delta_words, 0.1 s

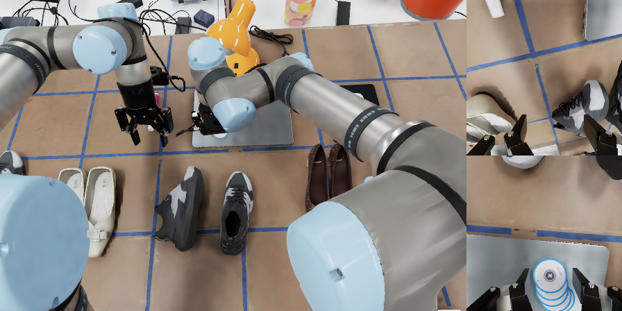R -71 774 439, 0 100 0, -99 0 -11, 57. L -239 684 350, 4 85 -52, 98 -14 -15, 74. Camera 815, -4 91 42, 100 4 0

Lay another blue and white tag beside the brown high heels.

R left 1 down 2 tipaway 0 close 1 L right 0 tipaway 0
